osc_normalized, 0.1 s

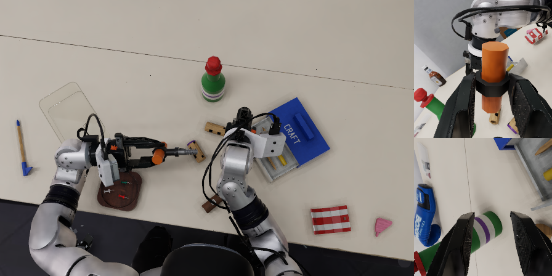R 377 -34 79, 73 -7 -68, -68 2 -73, 34. L 259 125 154, 15 -99 5, -77 -15 -62, 28. Camera 88 7 970, 25 3 -97, 14 -99 0

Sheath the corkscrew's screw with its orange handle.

[0.002, -0.028, 0.044, -0.051, -0.099, 0.023, 0.14, 0.001, 0.000, 0.002, 0.000, 0.000, 0.000, 1.00]
